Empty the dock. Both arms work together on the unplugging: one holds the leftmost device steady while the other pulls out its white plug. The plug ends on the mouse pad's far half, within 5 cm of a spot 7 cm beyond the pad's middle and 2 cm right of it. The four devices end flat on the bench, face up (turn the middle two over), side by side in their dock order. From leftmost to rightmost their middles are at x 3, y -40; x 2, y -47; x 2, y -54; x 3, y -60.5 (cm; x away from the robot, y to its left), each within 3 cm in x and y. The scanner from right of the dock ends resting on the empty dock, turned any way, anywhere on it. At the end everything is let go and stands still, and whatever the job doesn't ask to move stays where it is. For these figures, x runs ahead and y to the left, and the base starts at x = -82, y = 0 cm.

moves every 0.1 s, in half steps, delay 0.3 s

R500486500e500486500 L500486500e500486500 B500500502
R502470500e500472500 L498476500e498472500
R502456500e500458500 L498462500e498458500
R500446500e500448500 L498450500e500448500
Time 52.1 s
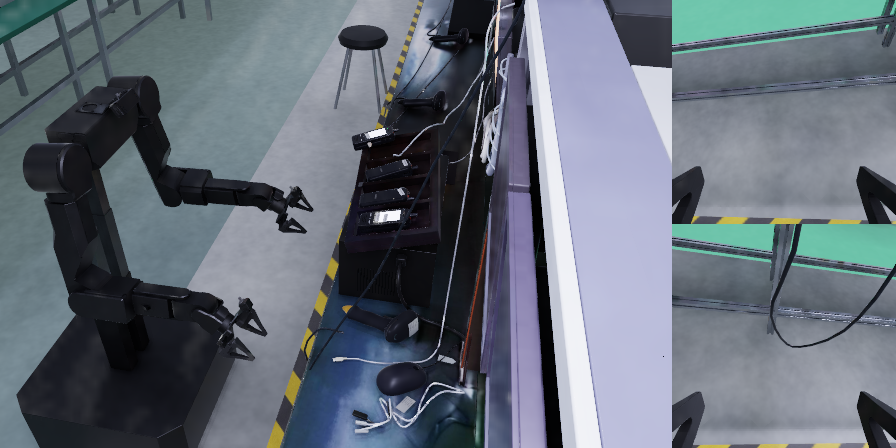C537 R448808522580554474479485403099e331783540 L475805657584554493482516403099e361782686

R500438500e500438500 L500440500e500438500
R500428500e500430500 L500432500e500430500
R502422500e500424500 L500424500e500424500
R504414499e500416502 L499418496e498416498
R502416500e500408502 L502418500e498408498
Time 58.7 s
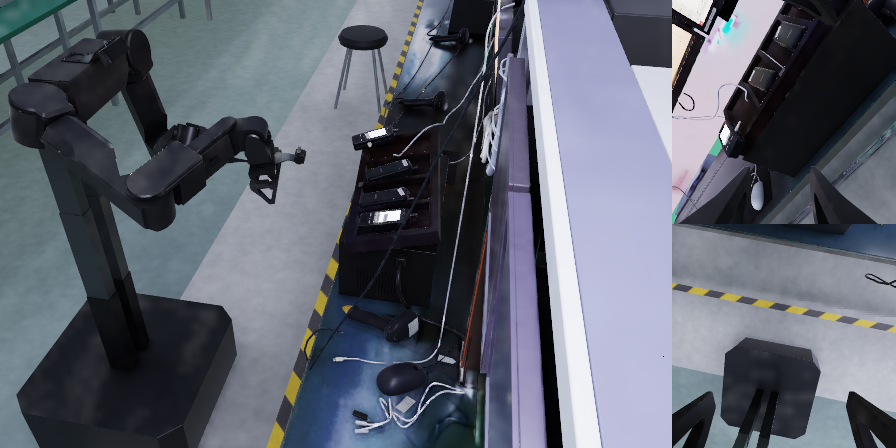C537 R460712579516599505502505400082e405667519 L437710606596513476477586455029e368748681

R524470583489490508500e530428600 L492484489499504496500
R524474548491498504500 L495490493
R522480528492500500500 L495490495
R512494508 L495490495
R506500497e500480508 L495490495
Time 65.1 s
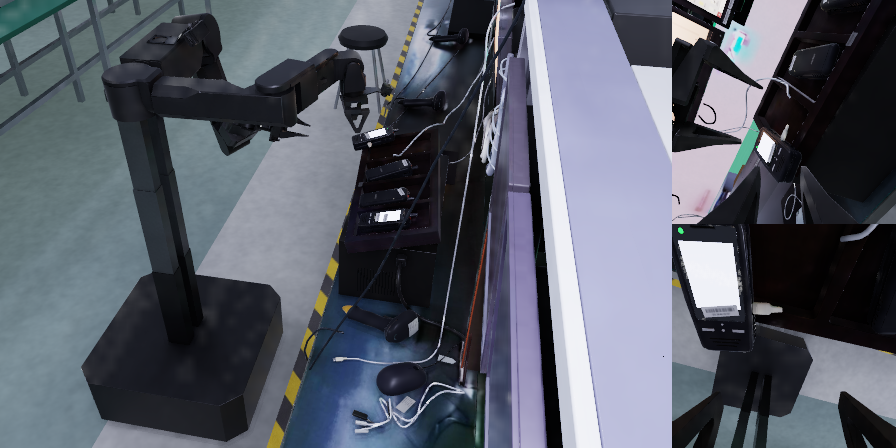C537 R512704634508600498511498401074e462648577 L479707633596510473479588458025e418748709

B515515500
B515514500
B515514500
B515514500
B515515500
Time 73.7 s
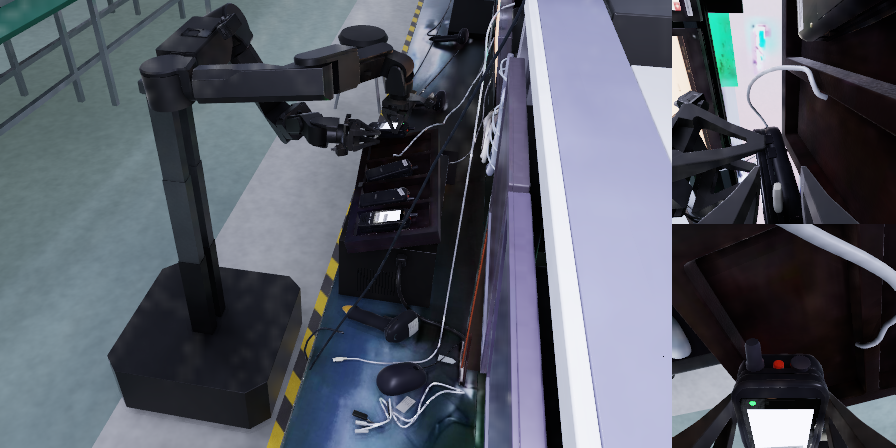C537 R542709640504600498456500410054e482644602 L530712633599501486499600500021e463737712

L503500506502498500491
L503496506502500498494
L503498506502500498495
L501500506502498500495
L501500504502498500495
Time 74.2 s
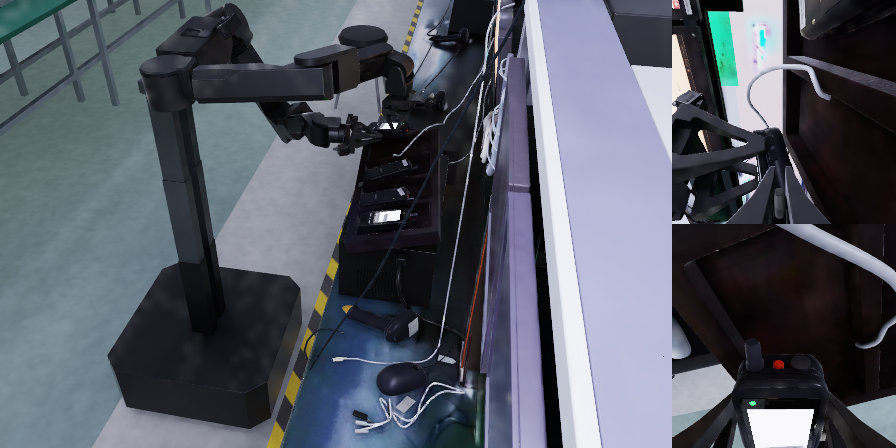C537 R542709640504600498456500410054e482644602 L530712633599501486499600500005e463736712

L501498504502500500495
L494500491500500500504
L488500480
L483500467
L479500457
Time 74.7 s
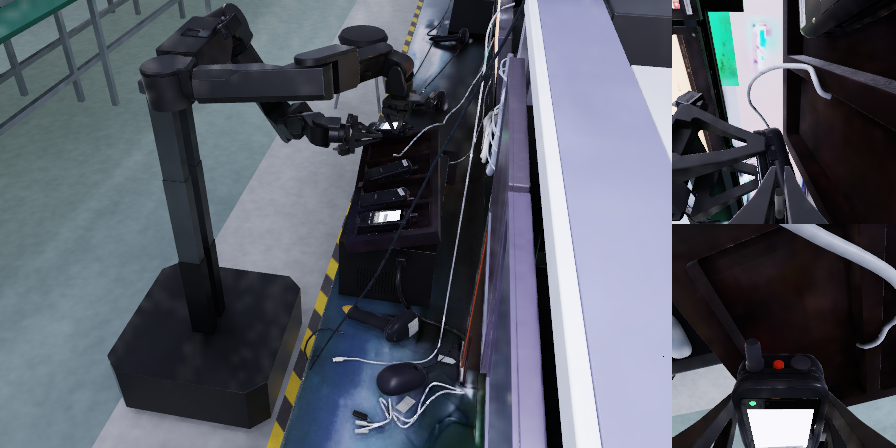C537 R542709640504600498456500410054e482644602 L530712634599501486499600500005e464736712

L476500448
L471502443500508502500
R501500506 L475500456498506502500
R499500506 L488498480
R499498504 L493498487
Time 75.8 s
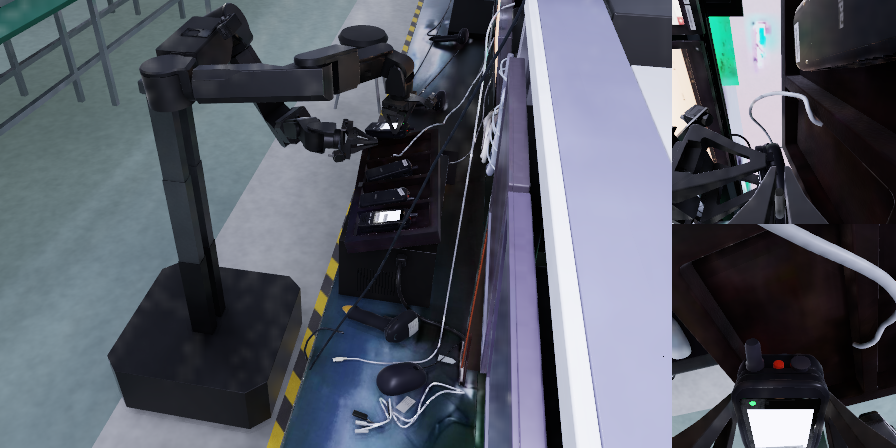C537 R542709639504600498455500411054e482644602 L526712626599502487499600500005e463737705

hold
hold
hold
hold
L478490502
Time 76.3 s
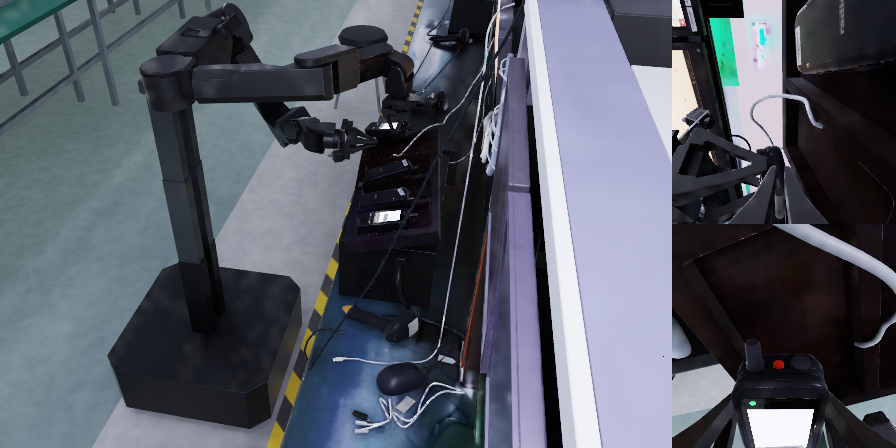C537 R542709639504600498455500411054e482644602 L526712626599501487499600501005e462737705

L456484506
L423468511
L401462517494502501500
L420464550477500508500
L450472579465498517500
L495488623456490527500
L523496648453486530500
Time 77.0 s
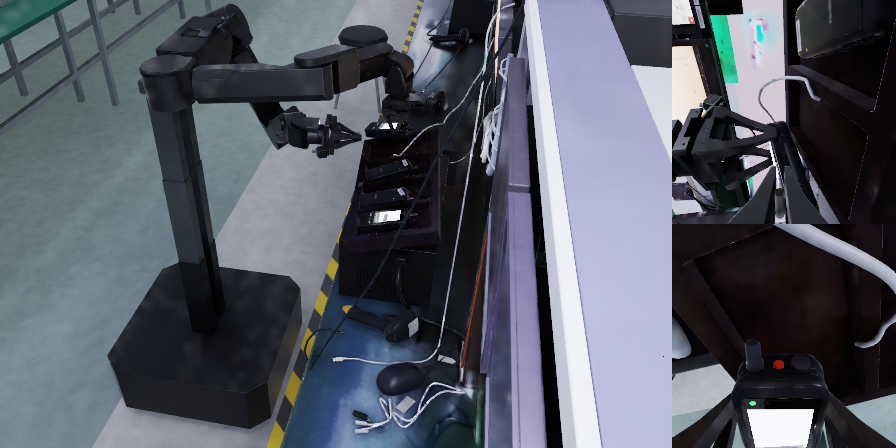C537 R542709639504600498455500411054e482644602 L511709630599504488495600499005e456741707

L536498664453480530500
L533498661451480530500e434518547
R495482487 L536498654453478530500e443512533
R490464471 L537504650455478529500
R482448438500496500490 L549514637460476526500
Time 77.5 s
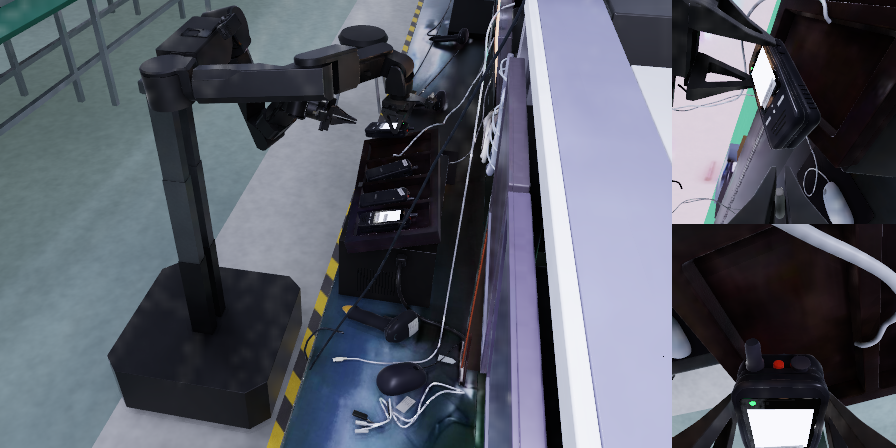C537 R542709639504600498455500411054e481643600 L514710659595530488468585458005e442747717

R479446400500498498490 L556528634465472527500
R467466360497496496490 L565552608465474531500
R453484348498488498490 L576560600469472528500
R444494344498484498490 L585566575471474528500
R445492348498486498490 L592574568473472528500
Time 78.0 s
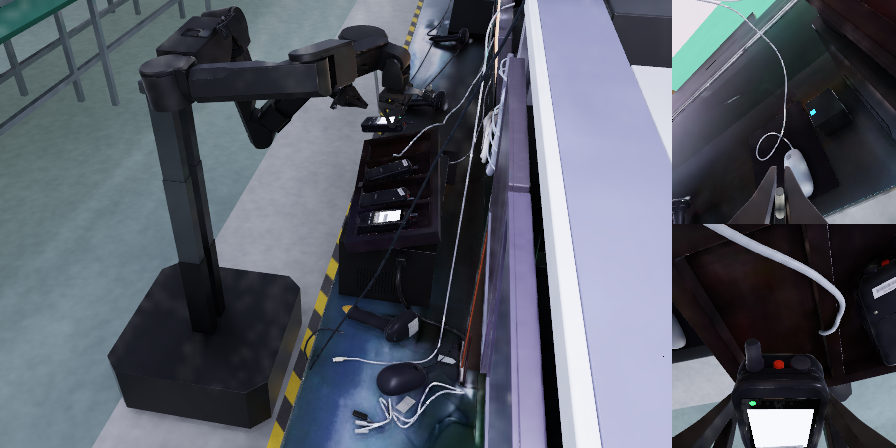C537 R537700628505600499460501408054e477637587 L524717689586549488460552425005e436748722

R446490354497486496490 L601586548473472528500
R448490355497486496490 L603598538473470530500
R451494369500490498490 L603602527473472530500
R456494384500494498490 L601602528473472530500
R468496418498494498490e444478454 L587590528479474526500
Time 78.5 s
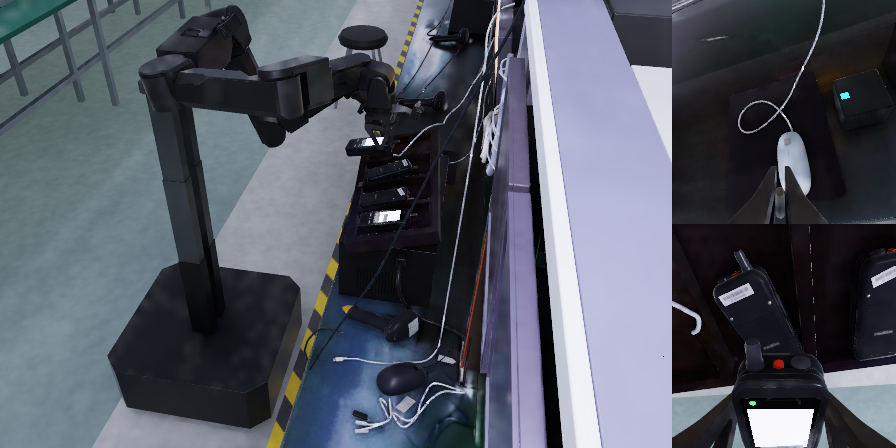C537 R525698594507600499475501403054e462633557 L547735702576565493471523407005e445745719

R477496441e458476473 L574580523482478524500
R485494466 L552558514485486517500
R490498480 L535542512489490514500
R493502485 L517520513495494507500
R493500485 L508504511
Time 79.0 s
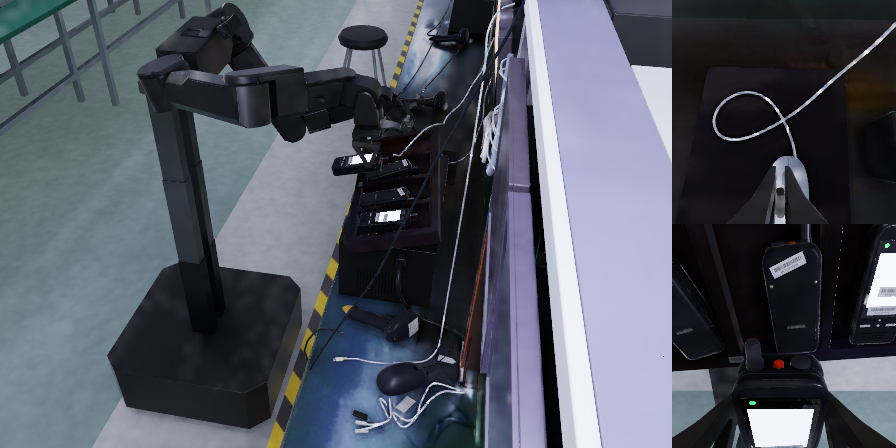C537 R519697577508600498480500402054e450631545 L568756706563578494488502401005e459739713

R493500485 L504494511
R495500485 L504492511
R495500487 L502492512
R498498492 L504492509
R499498496 L504492509
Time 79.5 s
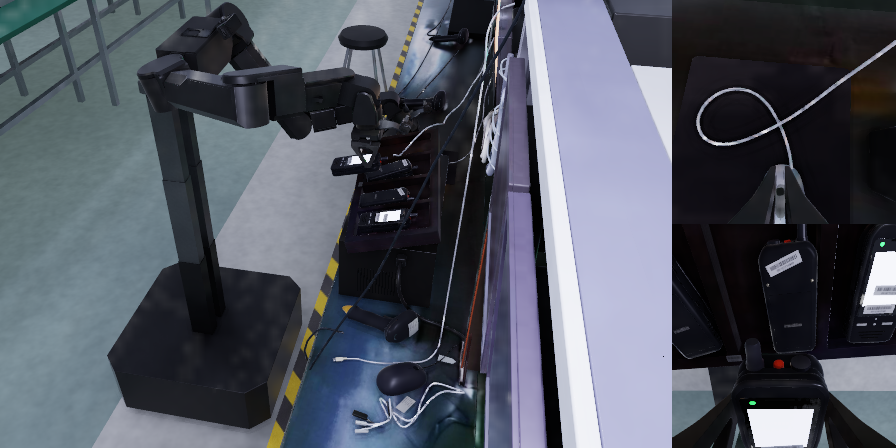C537 R518698576508600498479500402054e449630544 L569758705561579493488500401005e462737713

L503492507
L501496506
hold
hold
hold
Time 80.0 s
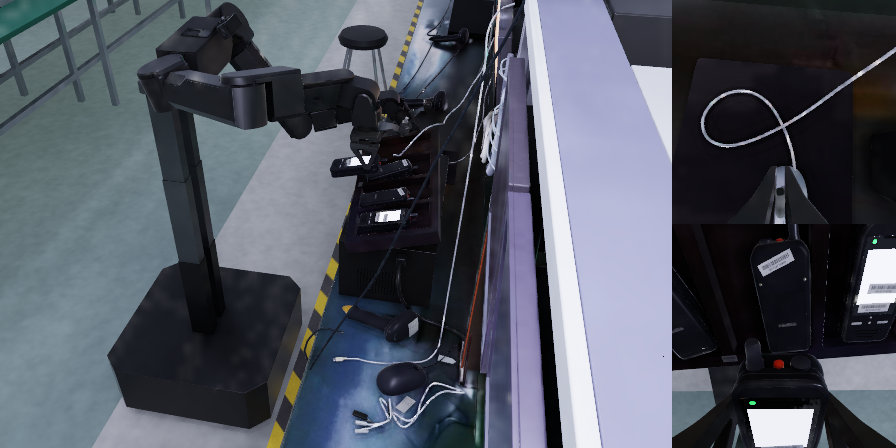C537 R518698575508600498479500402054e448631544 L569758706561579493489500401005e463737713

hold
L516514497
L531528492
L548556485
L561572480
L558582474500502508500
L550584474500502510500
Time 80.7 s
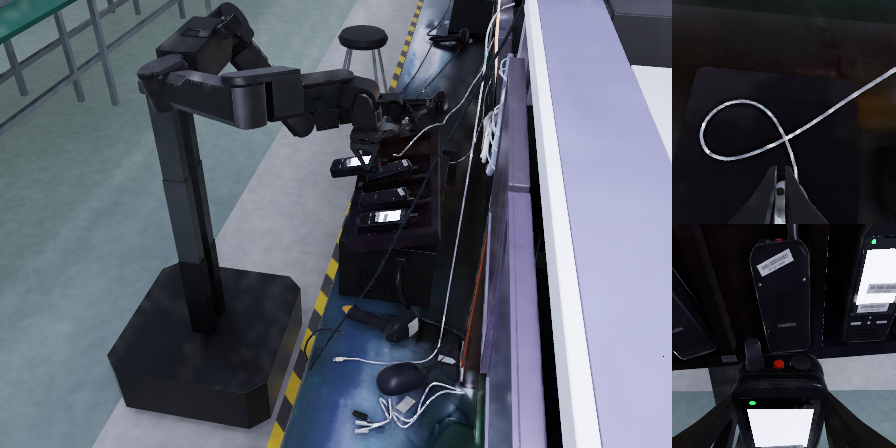C537 R518698575508600498479500402054e448631543 L576761706564576494491500400005e468732713

L531572480500504512500
L515562485501504514500
L505538493502502512500
L491532494502502512500e524472506
L491534496
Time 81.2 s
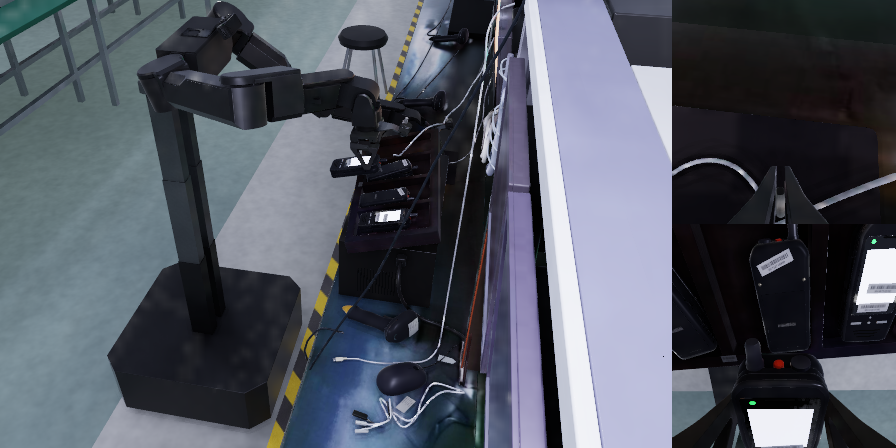C537 R518698575508600498479500402054e448631544 L591773702565576493491499400005e484717715

R500508500 L493530497
R500508500 L498524500
R502506500 L498524500
R502506500 L498520502
R500504502 L494516501e505502503
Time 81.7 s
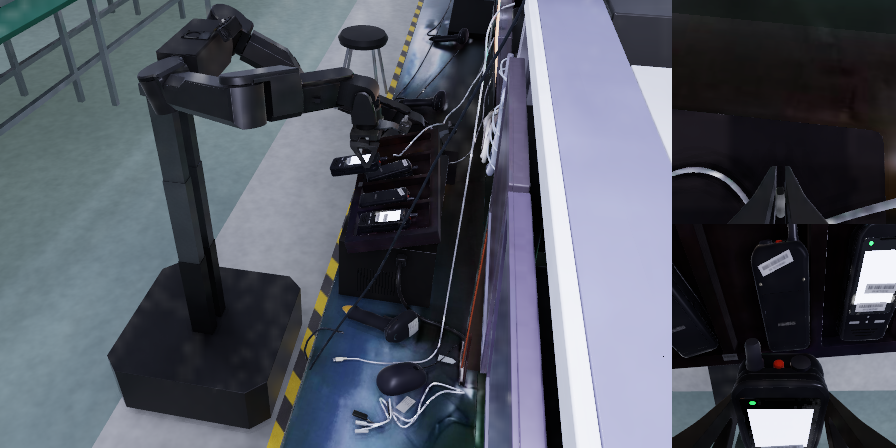C537 R518697575508600498479500402054e447631544 L591777701562578493490499400005e490710716

R502502502 L494514501e496514501
L496510491488494502500
L498506498
L498506498
L500504498
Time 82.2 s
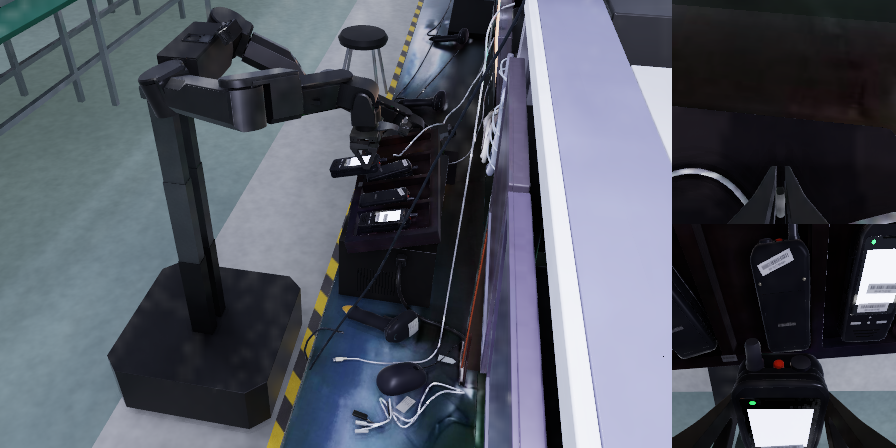C537 R518697575508600498479500402054e447632544 L591778702562578494490501401005e491710716

hold
hold
hold
L498504500
hold
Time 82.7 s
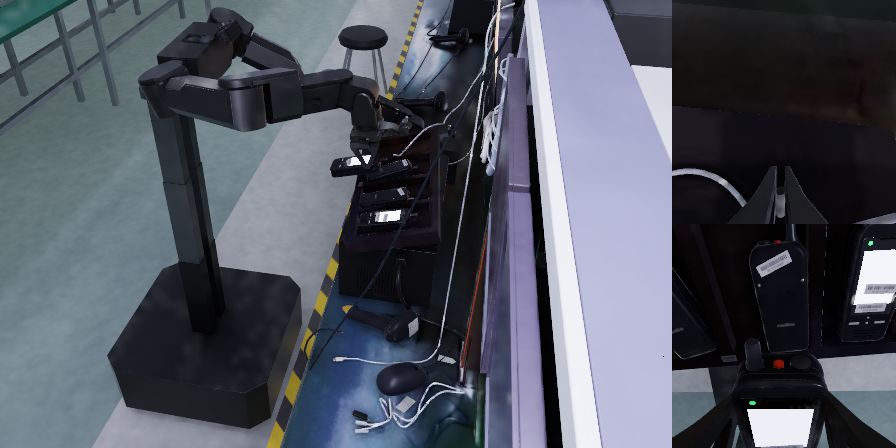C537 R518697574508600498478500402054e447632544 L591779701562579494490501401005e491710716

hold
hold
L500502500500500500521
L500502500500500500521
L500502500500500500515
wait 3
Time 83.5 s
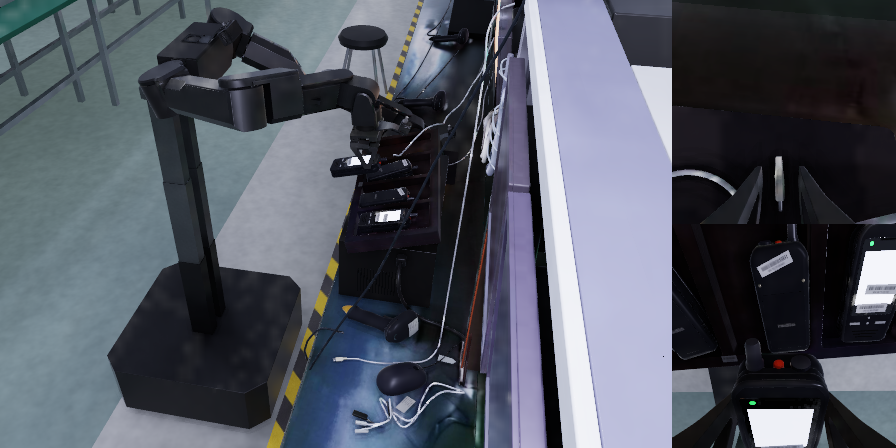C537 R518697575508600498479500402054e447632544 L591779701562579494490500401025e492707717

hold
L486484503
L472500503
L467498500499502506500e529416523
Re507510493 L465516497500504512500
Re506506491 L472526491500502508500
R495502505e505496493 L482496493e499474496
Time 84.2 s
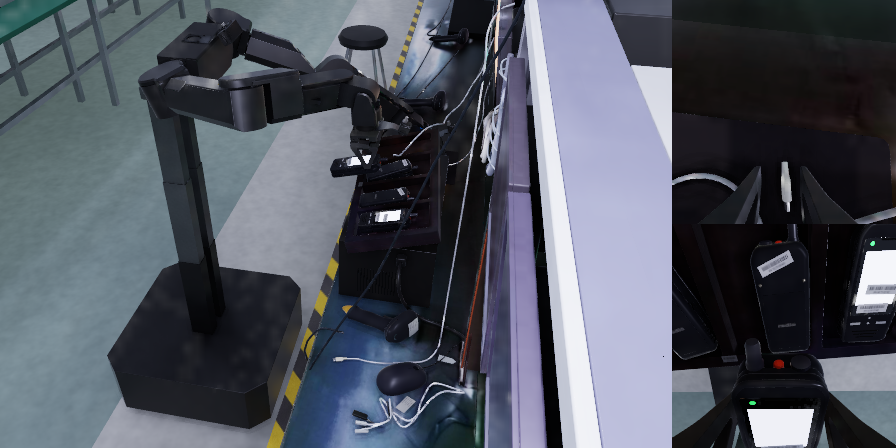C537 R518697574509600497479499402054e448633544 L591774702564577494491500400025e496697720

R492490500e499478494 L489454494490504512500e509438506
R495482497 L498442492492506512500e513430502
R493486497e497476494 L508456509e506454499
R491488498e495482495 L500480508
R491496496 L496494499
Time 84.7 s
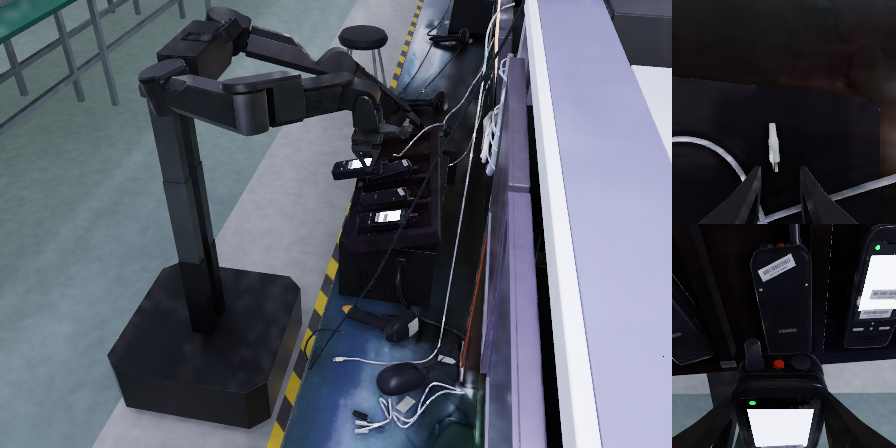C537 R519698575509600497479499402054e449633543 L586775701557582488489494401025e497692721

R493502497 L496500499
R493506497 L498502498
R493506497 L498502498
R493506497
R493506497
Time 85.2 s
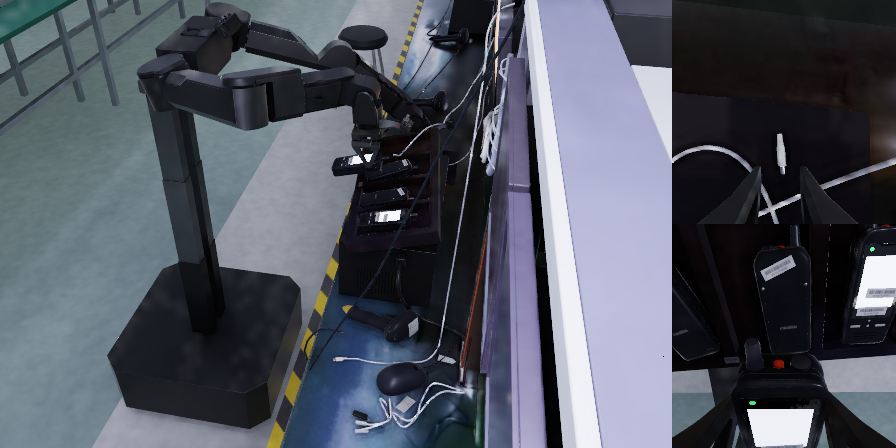C537 R519696575509600498479500402054e448631543 L587772702557581490489495401025e498687721

R493504497 L497502496
R495504497
R497502494
R497502494
R499498494
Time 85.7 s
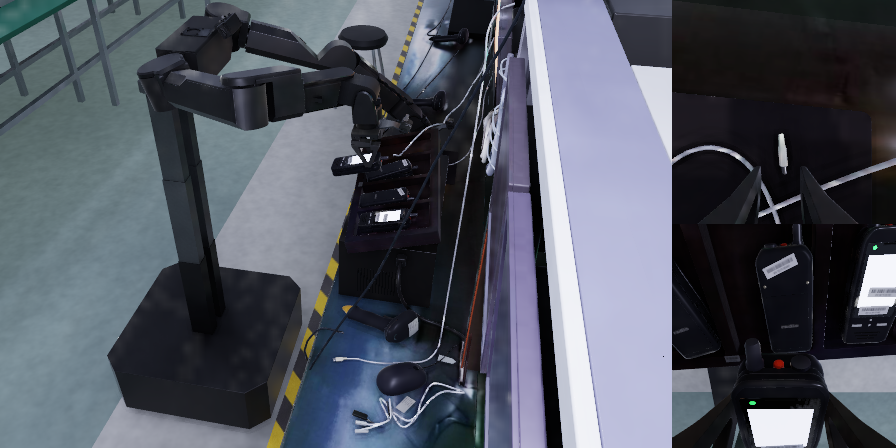C537 R518697576509600498480500402054e448631543 L587772702557581490489496401025e498687721

hold
hold
hold
hold
hold
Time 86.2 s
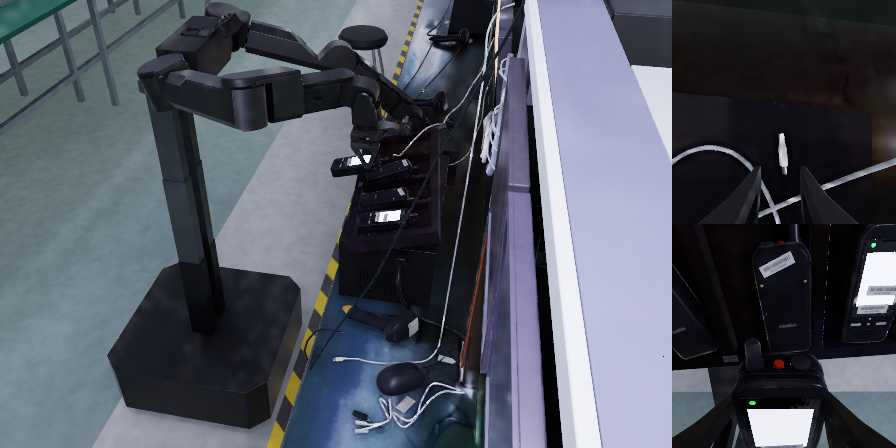C537 R518697575508600498479500402054e448631543 L587772702557581490489496401025e497688721

hold
L501500504500498500500e498502500
L503500518498494502500e496510503
L507502533497488507500e491522506
L515496546497486507500e487534509
L521484555495484505500e482540512
L521474555493484505500e479544516
L519466547485484505500e475548519
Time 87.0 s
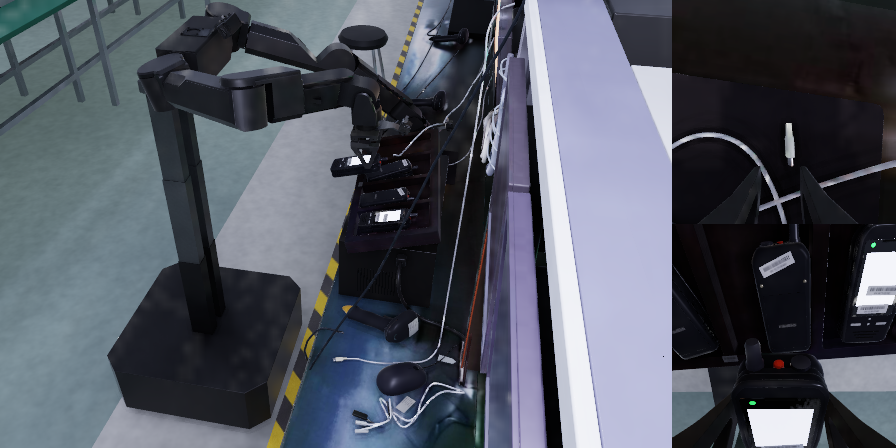C537 R518697575508600498479500402054e448631543 L585775705551585490496491400025e496692722

L514458530482490501500e471550520
L504452509480496502500e467550519
L495450497486504501500e468546523
L482448493500520502500e471536520
L486434470482516500500e471536518
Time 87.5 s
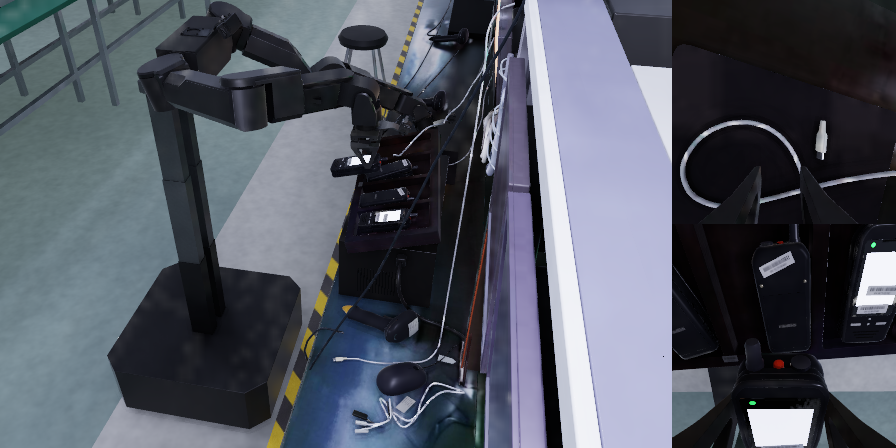C537 R518697575508600498479500402054e448631543 L584771710541588478508472404025e489705725

L476442470488518500500e473532518
L471452467488516500500e474528515
L475462478496516499500e478520512
L488472488497510496500e487510509
L502478498e495500507
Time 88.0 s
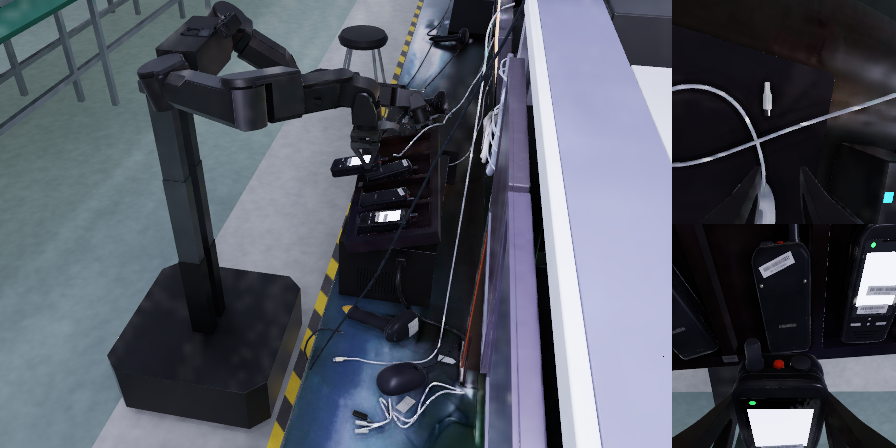C537 R518697575508600498479500402054e448631543 L576763702532587462496461408025e483713728

L503486507
L502492508
L502492508
L501492506
L501492506
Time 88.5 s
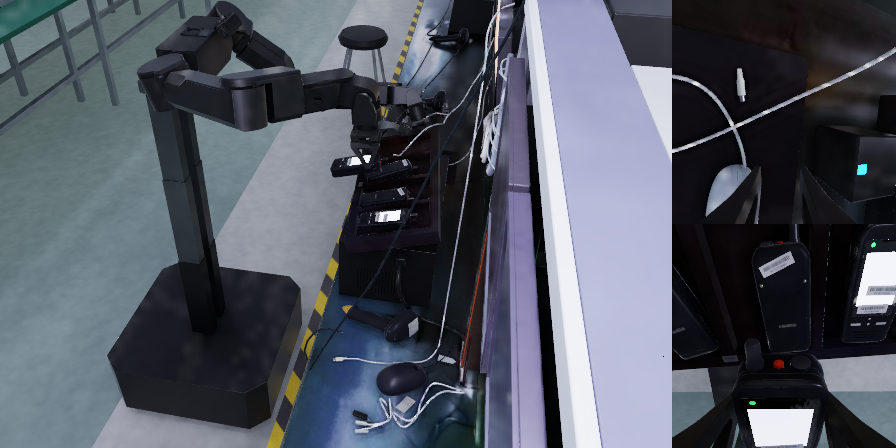C537 R518697575508600498479500402054e448631543 L574760700531586459491460409025e481716730

L503492506
L501496504
hold
hold
hold
L486478501502498500500
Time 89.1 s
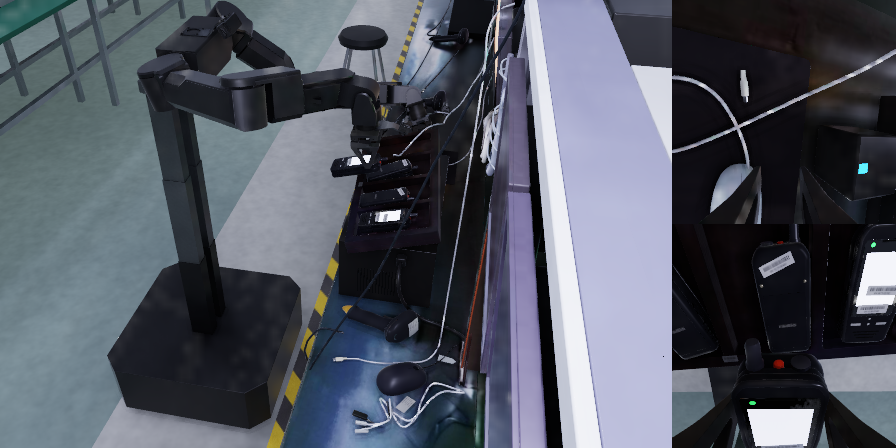C537 R518697575508600498479500402054e448631543 L574759701531586460491460409025e479718730

L471460499
L457428498504496491500
L449406502506494489500
L443376499511492484510
L441362501517486482510e481488561
L438346496522484479525e519396639
L432346505542486484520
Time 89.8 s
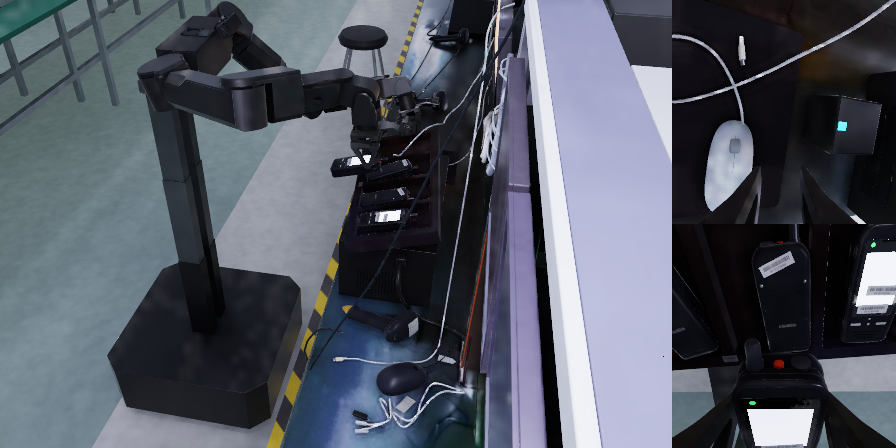C537 R518697575508600498479500402054e448631543 L561746702531589467498466406028e474719737

L444356507542488484525
L452364485531494484516
L464414482524500489514
L477446488517500493507
L489474494507500497500
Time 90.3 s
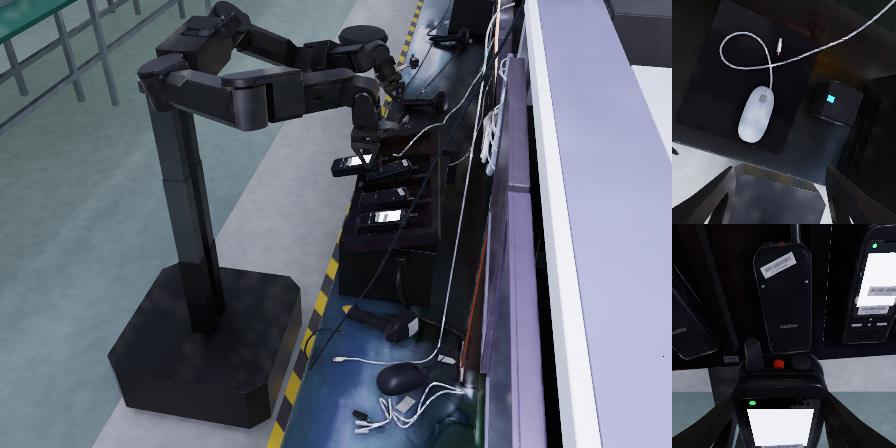C537 R518697575508600498479500402054e448631543 L546715704542590494516486402065e478695758

L498488500
L502490502
L504490499
L504490499
L504490499
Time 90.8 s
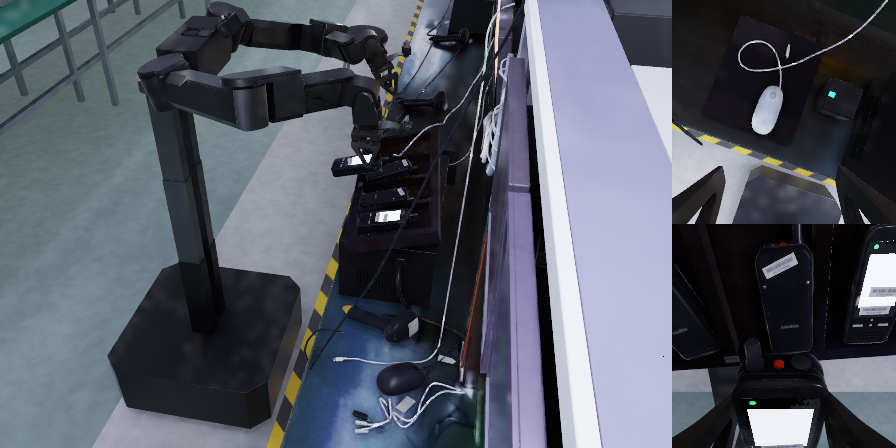C537 R518697575508600498479500402054e449631543 L542709702544590500515493401071e483678761

L504490499
L504490499
L502494500
hold
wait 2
B501496500
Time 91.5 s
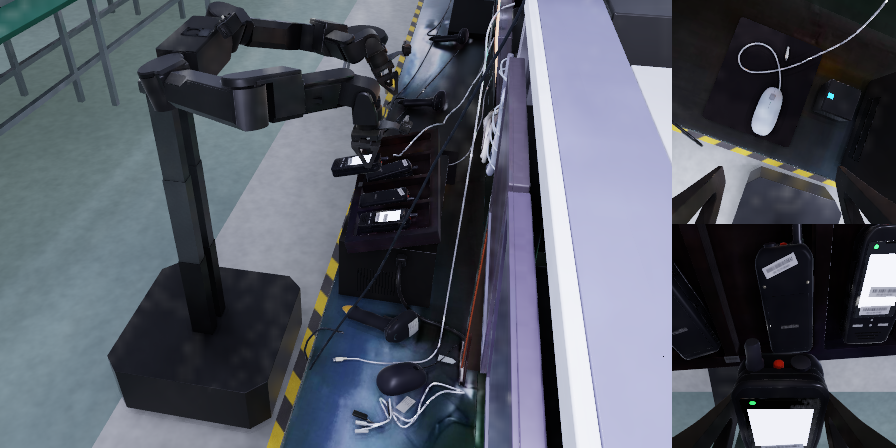C537 R518697575508600498480500402054e449631542 L543709702545589500515493401071e483677760

B501491500
B501486500
B501482500
B501480500
B501480500
B501480500
B501480500
B501480500
B501480500
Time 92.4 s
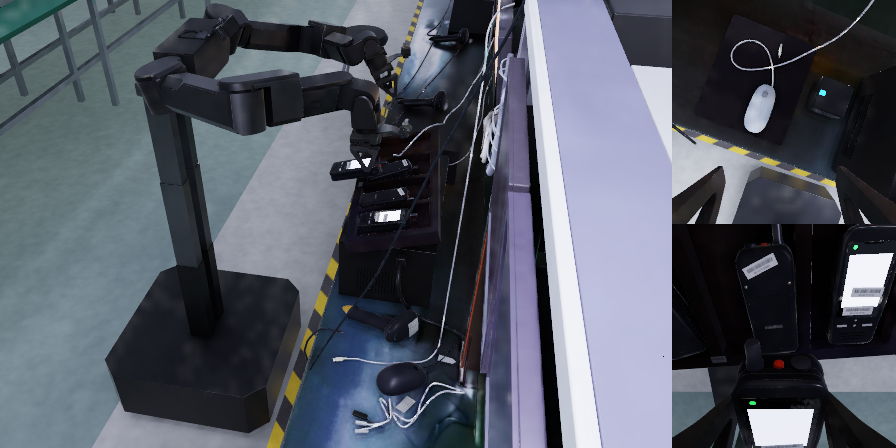C537 R517697570508600498480500402054e448631538 L541709697545589500515493401071e482677755

B501480500
B501480500
B501480500
B501480500
B501480500
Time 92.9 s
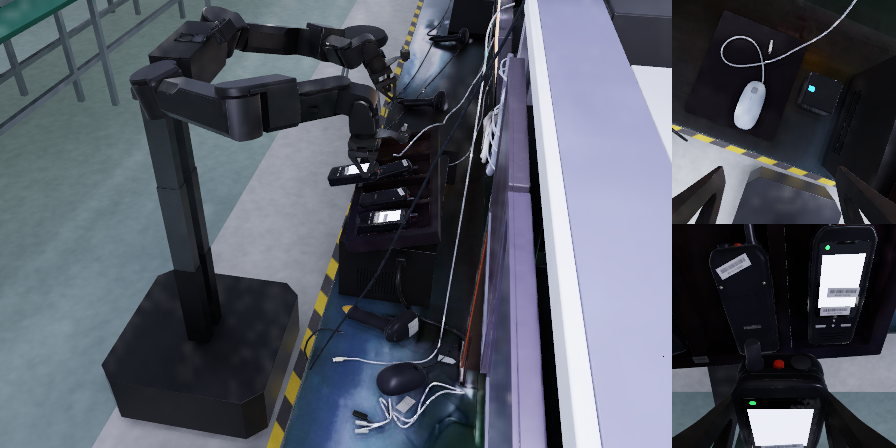C537 R516697564508600498480500402054e446631532 L540709691545589500515493401071e481677749

B501480500
B501480500
B501480500
B501480500
B501480500
